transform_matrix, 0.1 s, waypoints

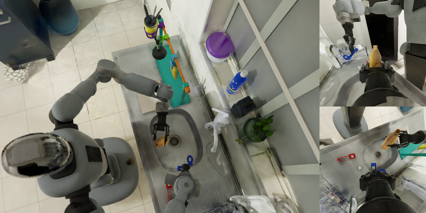R 485 -171 199, 20 28 -94, 43 84 34, 4. L 392 -13 161, -35 -89 -30, -89 42 -20, 53. Camera 347 -166 1444, 8 28 -96, 96 -29 0
right matrix: -0.880 0.430 0.199 0.485 0.472 0.835 0.282 -0.171 -0.045 0.342 -0.939 0.199; gripper: 0.004
left matrix: -0.302 -0.886 -0.351 0.392 -0.200 0.418 -0.886 -0.013 0.932 -0.198 -0.304 0.161; gripper: 0.053

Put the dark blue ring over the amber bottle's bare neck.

right matrix: -0.891 0.427 0.154 0.465 0.454 0.831 0.320 -0.157 0.009 0.355 -0.935 0.226; gripper: 0.000
left matrix: -0.312 -0.883 -0.350 0.392 -0.203 0.422 -0.884 -0.014 0.928 -0.205 -0.311 0.161; gripper: 0.012
